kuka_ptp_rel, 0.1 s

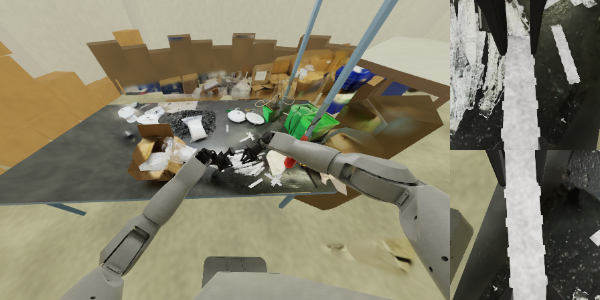R joints -65 -32 90 62 -36 3 68, 632 -38 215, -27 68 -68, 95 31 -6, 19. L joints 23 29 -34 -93 0 37 53, 602 39 228, 25 -66 -71, -94 -34 -3, 19. Torso joints -170. Base. Camera 162 58 863, 66 2 -75, 1 -100 -2

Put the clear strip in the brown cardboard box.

R: GRIP(46.0)
L: PTP_REL {A1 0.01, A2 -0.02, A3 0.03, A4 0.05, A5 0.00, A6 0.01, A7 0.03}
L: GRIP(0.0)
